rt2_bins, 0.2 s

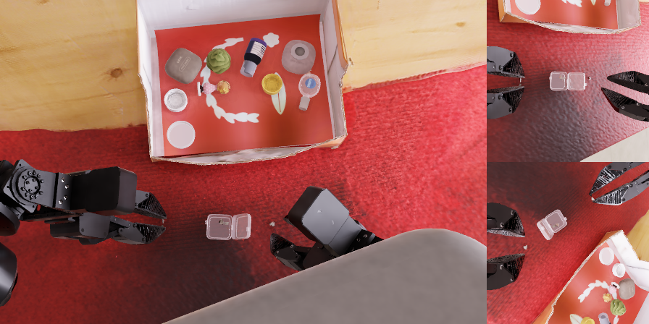R 268 -48 52, 40 42 -82, 72 -69 0, 23. L 297 126 50, -8 -57 -82, -99 14 0, 11. Camera 152 21 907, 25 -3 -97, -11 -99 0

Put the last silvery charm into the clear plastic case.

0 127 125 125 127 127 127 187 128 128 128 128 128 128 255
